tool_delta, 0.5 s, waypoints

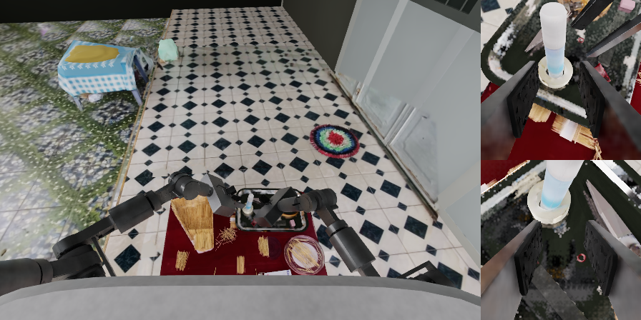R 80 857 490, -39 82 41, 67 -5 74, 34. L -1 824 500, 63 75 20, 40 -9 -91, 31. Base. Camera 910, 0 75 67, 100 0 0

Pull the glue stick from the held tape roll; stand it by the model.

R500475503479546526524 L498498503500499500501 B500500499
